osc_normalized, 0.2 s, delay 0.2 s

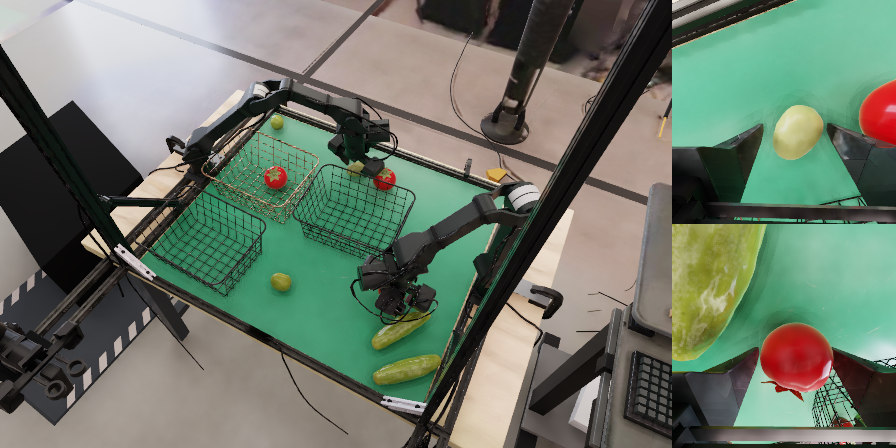R -120 -245 36, 19 15 -97, 0 99 16, 79. L 228 30 24, 16 -3 -99, -27 -96 -2, 73. Camera -688 -381 1093, 52 28 -81, 47 -88 0

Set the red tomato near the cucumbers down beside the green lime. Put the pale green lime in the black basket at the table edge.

[0.000, -0.006, -0.001, 0.006, 0.006, -0.014, -0.99, 0.007, 0.002, 0.000, 0.003, 0.006, -0.006, -0.81]
